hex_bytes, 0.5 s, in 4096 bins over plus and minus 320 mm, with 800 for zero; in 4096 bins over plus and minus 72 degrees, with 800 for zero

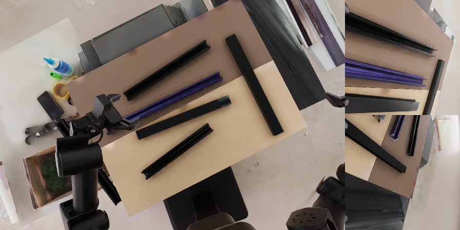R 491 702 144, -63 58 52, 64 0 77, 107. L -171 803 65, 64 63 43, 65 -16 -74, 107. Camera 919, -3 100 4, 100 3 0

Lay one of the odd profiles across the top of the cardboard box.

8008008008008008000008AA8DA9BD7A66A092B000
